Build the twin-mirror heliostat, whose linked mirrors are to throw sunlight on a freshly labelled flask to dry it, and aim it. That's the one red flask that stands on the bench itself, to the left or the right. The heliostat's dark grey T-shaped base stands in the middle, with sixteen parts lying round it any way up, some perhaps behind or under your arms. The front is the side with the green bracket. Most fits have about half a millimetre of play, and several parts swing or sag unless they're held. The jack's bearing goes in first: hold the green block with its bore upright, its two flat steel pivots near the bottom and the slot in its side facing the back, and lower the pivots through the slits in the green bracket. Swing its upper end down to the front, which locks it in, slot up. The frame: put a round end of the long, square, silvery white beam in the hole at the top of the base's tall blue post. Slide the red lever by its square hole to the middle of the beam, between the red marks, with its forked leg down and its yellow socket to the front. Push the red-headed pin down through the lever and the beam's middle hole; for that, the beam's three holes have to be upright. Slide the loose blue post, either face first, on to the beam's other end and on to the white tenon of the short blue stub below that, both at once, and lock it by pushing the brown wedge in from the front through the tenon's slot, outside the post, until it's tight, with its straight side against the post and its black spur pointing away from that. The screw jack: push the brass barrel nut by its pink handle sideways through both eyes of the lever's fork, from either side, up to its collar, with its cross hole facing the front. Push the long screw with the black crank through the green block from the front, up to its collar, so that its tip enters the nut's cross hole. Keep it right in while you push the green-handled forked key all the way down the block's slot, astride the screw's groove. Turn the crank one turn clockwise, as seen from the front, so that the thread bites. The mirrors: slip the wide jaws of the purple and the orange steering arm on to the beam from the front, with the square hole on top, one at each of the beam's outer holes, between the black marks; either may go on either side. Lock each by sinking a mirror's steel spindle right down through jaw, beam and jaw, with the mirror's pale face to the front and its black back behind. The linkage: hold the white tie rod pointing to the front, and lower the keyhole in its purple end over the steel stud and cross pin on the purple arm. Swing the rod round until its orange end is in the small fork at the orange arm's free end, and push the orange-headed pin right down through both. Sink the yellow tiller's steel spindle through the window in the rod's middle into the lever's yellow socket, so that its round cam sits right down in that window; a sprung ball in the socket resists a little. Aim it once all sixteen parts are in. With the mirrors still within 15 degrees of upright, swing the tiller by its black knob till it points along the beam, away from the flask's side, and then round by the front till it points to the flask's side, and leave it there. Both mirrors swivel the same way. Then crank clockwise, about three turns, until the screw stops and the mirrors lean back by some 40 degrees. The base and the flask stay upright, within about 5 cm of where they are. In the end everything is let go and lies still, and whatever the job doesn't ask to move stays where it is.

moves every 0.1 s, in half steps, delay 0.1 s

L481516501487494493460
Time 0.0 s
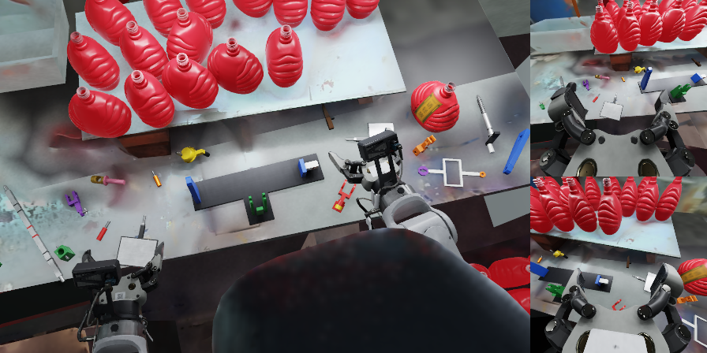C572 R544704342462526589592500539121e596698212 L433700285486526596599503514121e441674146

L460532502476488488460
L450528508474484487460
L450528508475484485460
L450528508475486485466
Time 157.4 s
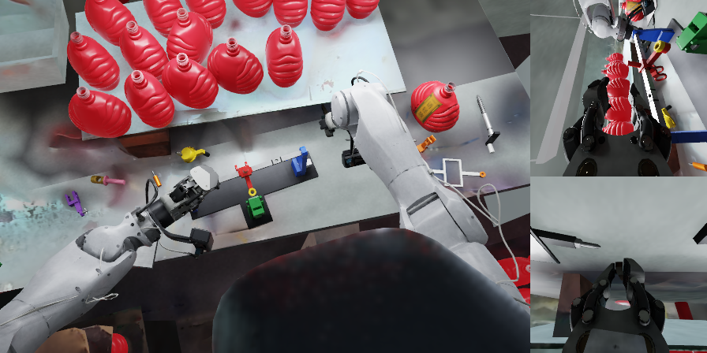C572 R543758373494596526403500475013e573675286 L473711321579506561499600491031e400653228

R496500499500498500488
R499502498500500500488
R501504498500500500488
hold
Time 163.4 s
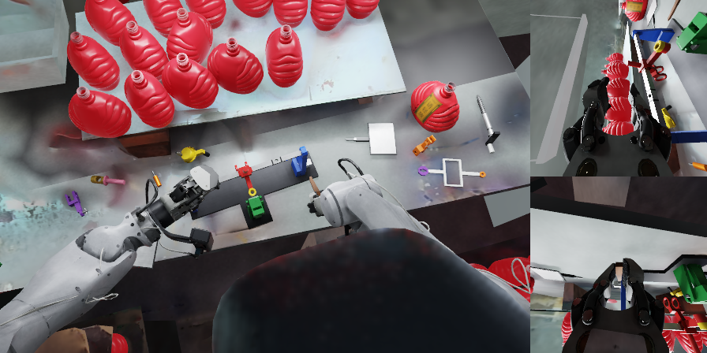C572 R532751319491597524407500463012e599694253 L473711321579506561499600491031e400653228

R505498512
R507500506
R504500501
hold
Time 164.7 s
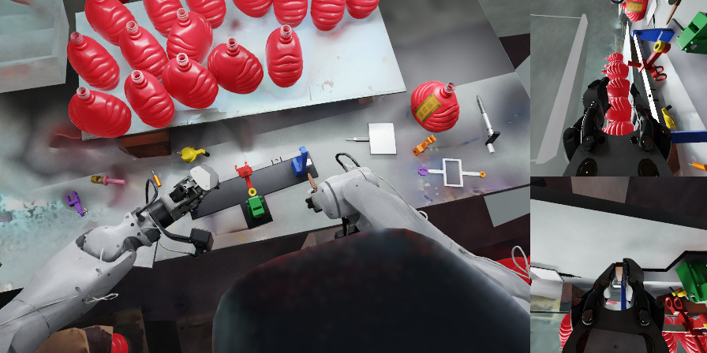C572 R531751321491597523407501463012e599692259 L473711321579506561499600491031e400653228

R492498514e507482529
R499500518
R499502520
R500500500500500500490
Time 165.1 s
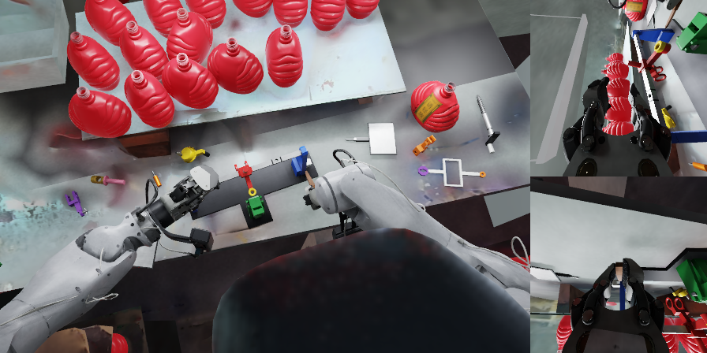C572 R530751323491597522407500463012e599690262 L473711321579506561499600491031e400653228

R500500500
hold
R502504501
hold
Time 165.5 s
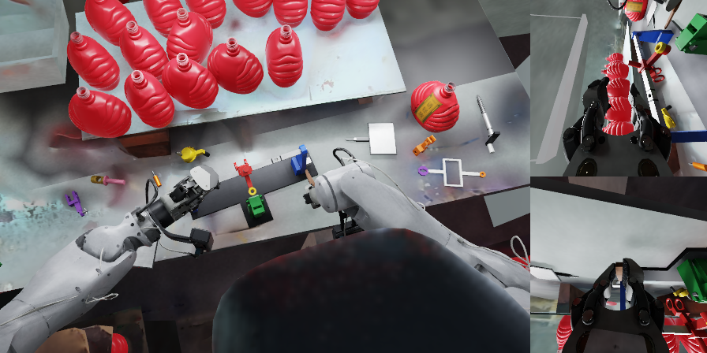C572 R530751323491597522407500463012e599690263 L473711321579506561499600491031e400653228

hold
R503500495
R507500489
R508500486
R507500489e518486509
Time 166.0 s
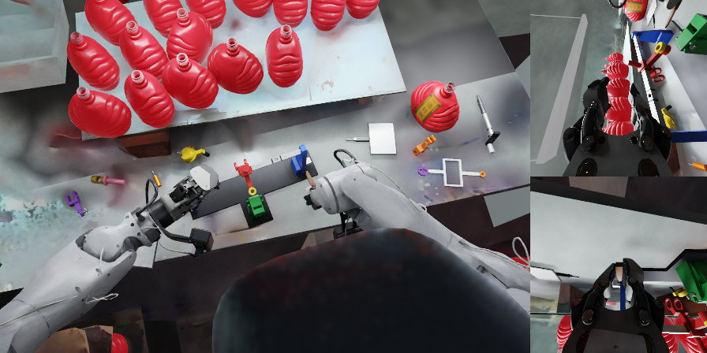C572 R531751322491597522407500463012e600690262 L473711321579506561499600491031e400653228

R505500497e516484517
R506496510
R502496509
hold
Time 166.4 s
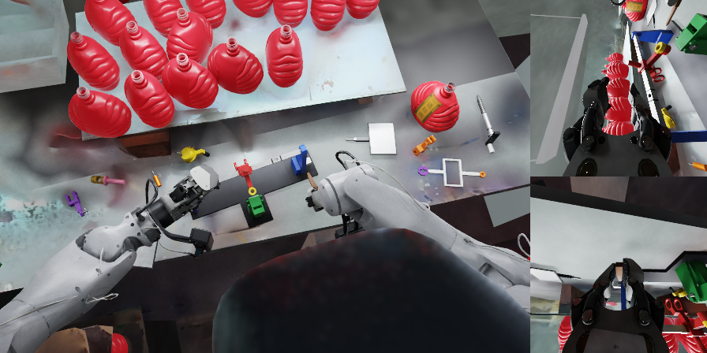C572 R531751322491597522407500463012e602688264 L473711321579506561499600491031e400653228

hold
hold
R497498505
R496498509
R493498513
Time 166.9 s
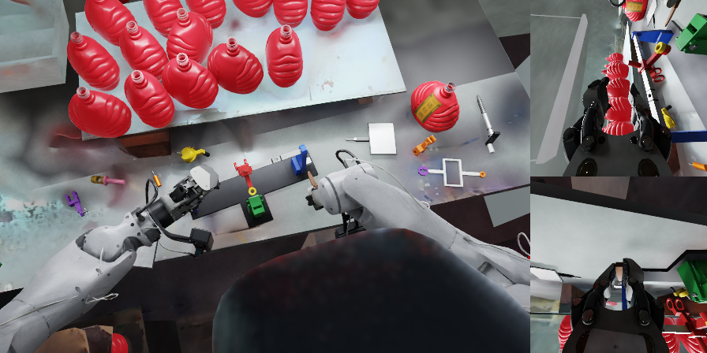C572 R532751323491597522407500463012e602688264 L473711321579506561499600491031e400653228

R493500511
R493500511e499488520
R491500512e500484523
R497498518
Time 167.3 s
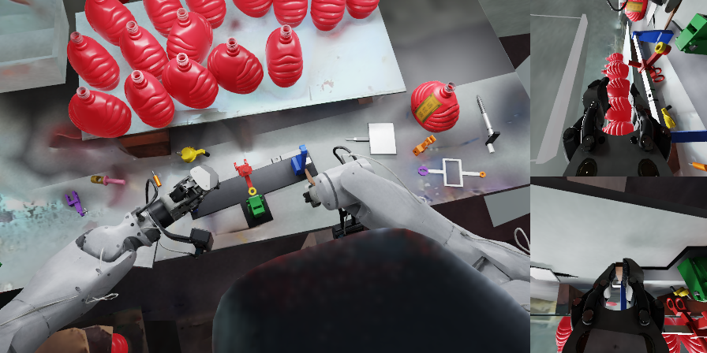C572 R530751325491597521407499463012e601687266 L473711321579506561499600491031e400653228

R496498515
R493496513
R491494512
R492496514
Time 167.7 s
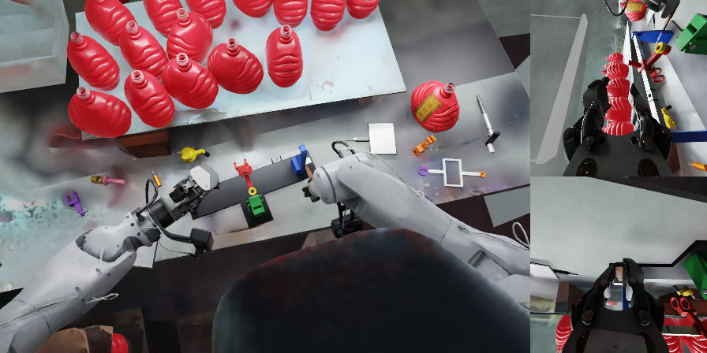C572 R530751328491597522407500463012e600685269 L473711321579506561499600491031e400653228

R492496514e497488518
R492498514e499486518
R495498517
R493498517
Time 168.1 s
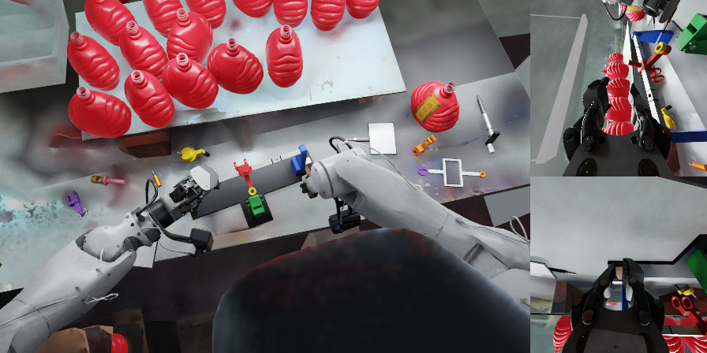C572 R528751330491597521407500463012e599684272 L473711321579506561499600491031e400653228

R490498514
R492498514
R492496514
R494496515502502501490e498488516
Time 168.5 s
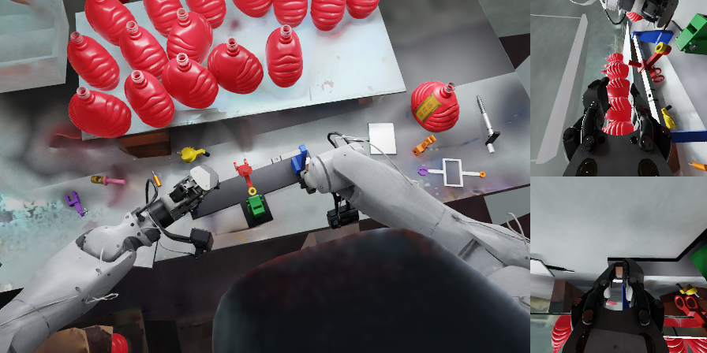C572 R527750333491597521407500463012e597683273 L473711321579506561499600491031e400653228

R493498517e498486516
R497496512
R498496508
R498496508
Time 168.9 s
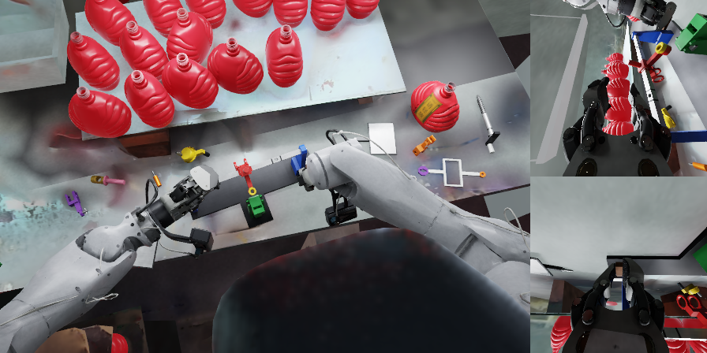C572 R527751334491597521407500464012e596682275 L473711321579506561499600491031e400653228

R498496506
R498496506
R498496506
R498496506
R499498504
R499498504
hold
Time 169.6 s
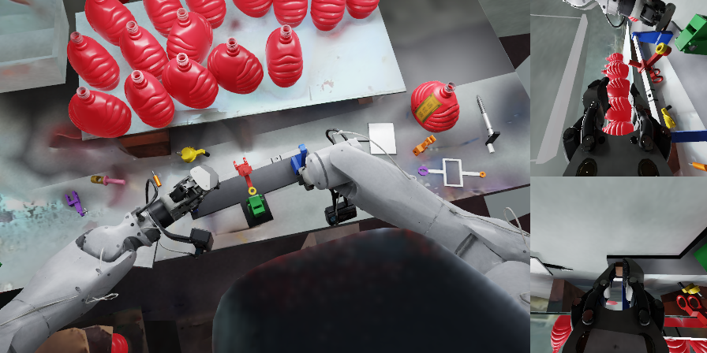C572 R527750334491597522407500464012e596682275 L473711321579506561499600491031e400653228

hold
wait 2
R500500500502500501514
R500500500502500501513
R501500498500500500510
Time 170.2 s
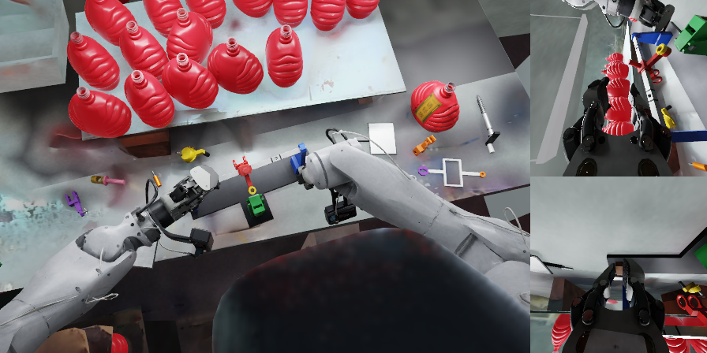C572 R526750335491597523407500464017e596682275 L473711321579506561499600491031e400653228

R502504494
R502504494
R502504494
R502504494
R502504494
R501502496
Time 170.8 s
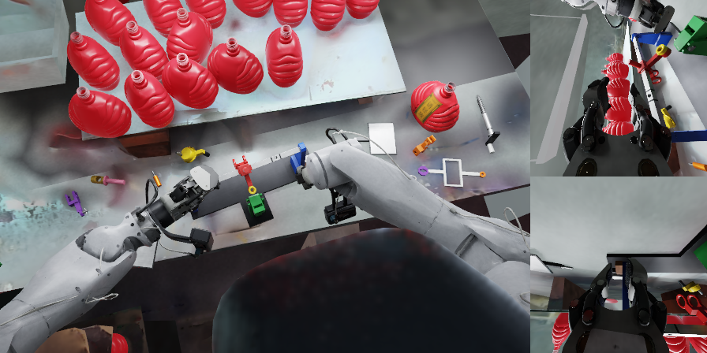C572 R526750335491597524407500464023e596682275 L473711321579506561499600491031e400653228

hold
hold
hold
R502480494 L489492501496488491540
R505458489 L476484504493478480540
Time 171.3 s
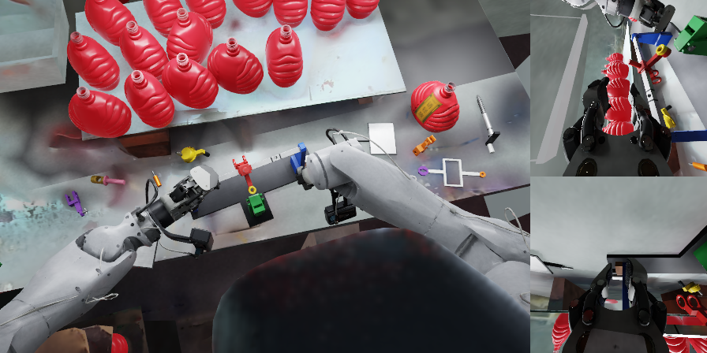C572 R527749334491597523407500464023e597681276 L473710321578505563501600490038e400654227

R503434495 L473482501490476475529
R503424497 L475484502490476475510
R501446502 L485488500496484484500
R500476506 L484490500494484484500
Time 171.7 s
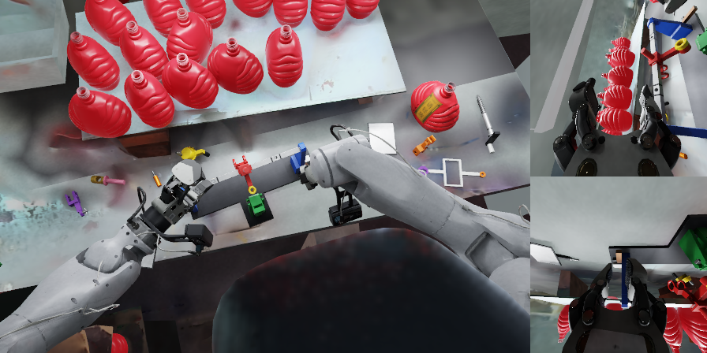C572 R527738332491597522407500464023e600678277 L468707322567498574518597486072e398655223

R501496504e509480515 L477482502492478477500
R499498504e508478517 L473484501492474475500
R504496507 L473486501492474475500e498518468
R503496505 L473490501490474475500e500520469
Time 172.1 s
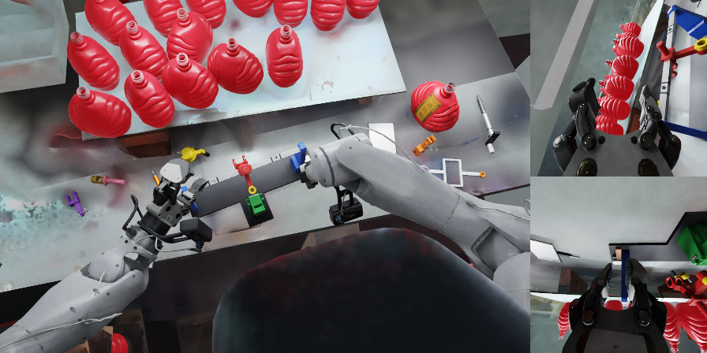C572 R527737332491597523407500464023e601675279 L463704323553493584535592486072e397656219

L472490503491472473500
L473492501493474473500
Re507482512 L475496502492474475500
Re507480514 L473500501490474475500
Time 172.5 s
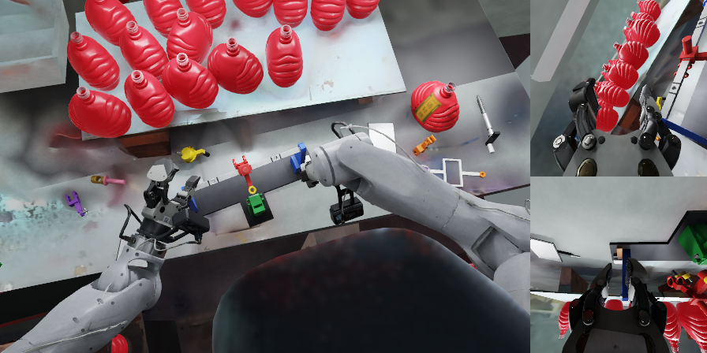C572 R527737332491597523407500464023e602675280 L456702324534490594554583489072e397659214

R503496505 L475498502490474475500e509528475
L475500502492472475500e513534474
L475504502492472475500
L477508502492474475500
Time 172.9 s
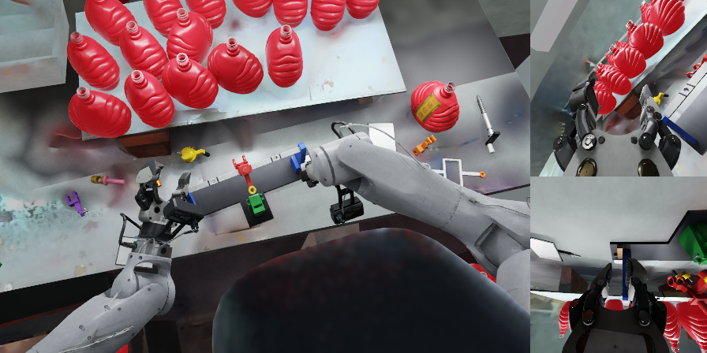C572 R527737333491597523407500464023e602673281 L450702325512493599569572497072e399664211

L475506502494474476500
Re506484510 L475508502492472475500e524538481
Re506484510 L476510504492472475500e528544479
R503500503 L475512502493472473500
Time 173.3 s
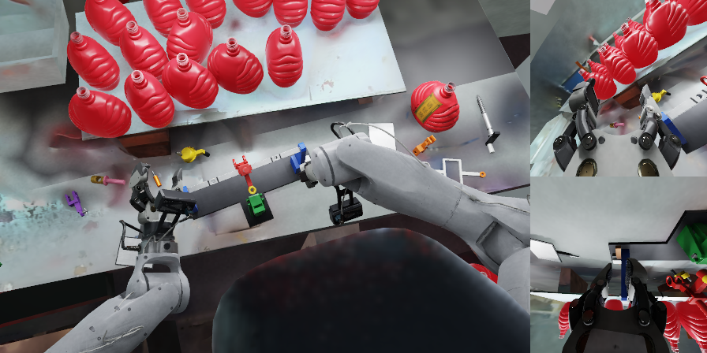C572 R527737332491597523407500464023e603672282 L444704325491498600580559508072e402669209

L473512501492472475500
L475512502492472475500
L474514504494472476500e546552481
L473518501494470476500e553554479
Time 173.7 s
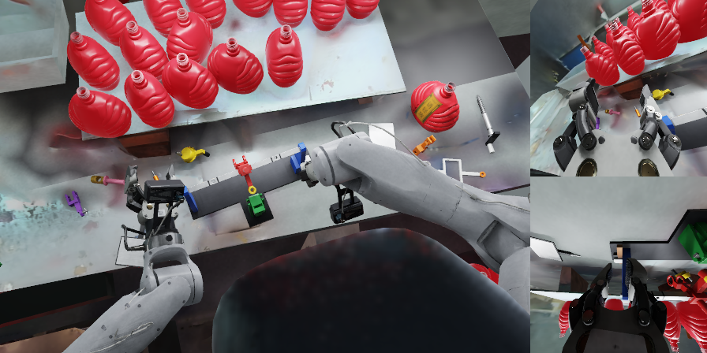C572 R527737333491597523407500464023e603671282 L438706326472507596586546522072e408676208

L469522500492470475500
Re504486509 L468522502492470475500
Re504486509 L468522502492470475500
R503498503 L471524501492470475500
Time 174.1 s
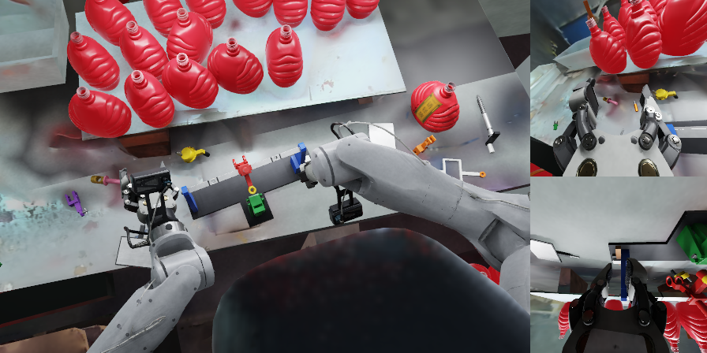C572 R527737332491597523407500464023e603670283 L432710326454518587586532538072e418685206

L470526503492470477500
L468528502492470475500
L469528500492470475500
L469530500492470475500
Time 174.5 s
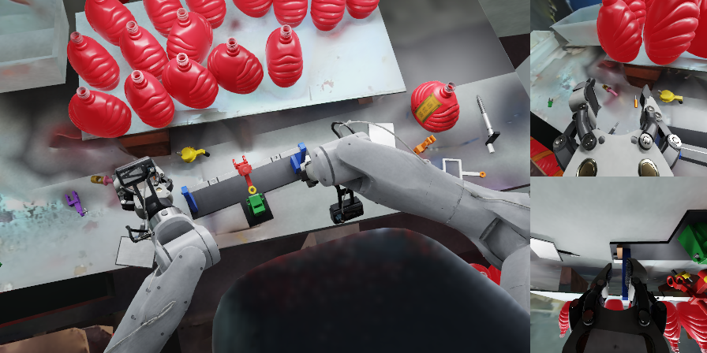C572 R527737333491597523407500464023e603669283 L426715327442532575581521554072e430691208

L470532503492470475500
L468534502492470475500
L470534503492472475500
L470536503492472475500
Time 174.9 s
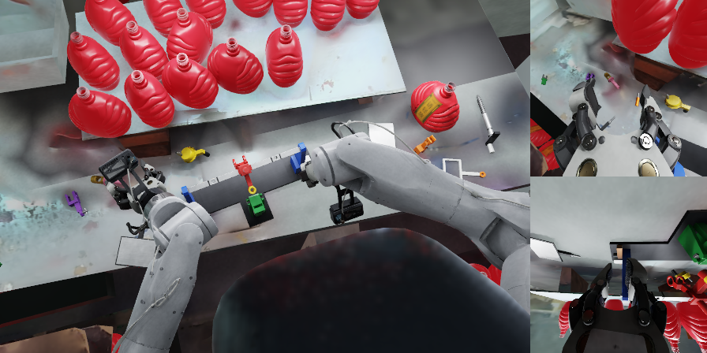C572 R527737333491597523407500464023e603669283 L420722327435547559571511569072e442694213

L470538503492470475500e562500539
Re502490507 L470544503492470475500e559496544
Re502488507 L473550501493472473500
L471552501493472473500
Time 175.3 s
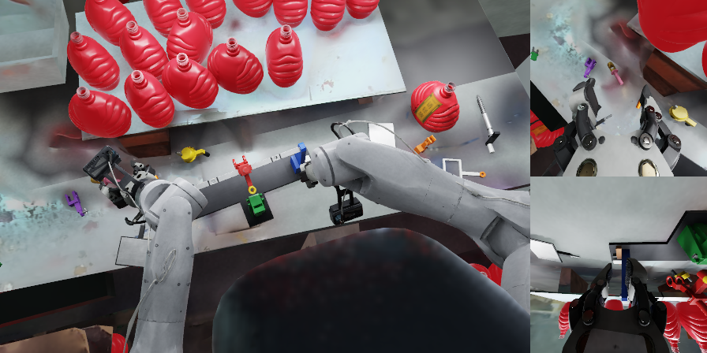C572 R527737332491597523407500464023e603668284 L414731327434562543557504582072e452694221

L470552503493472473500
L485530502494484484500
L487526501495486486500
L485532500496484484500e531478541
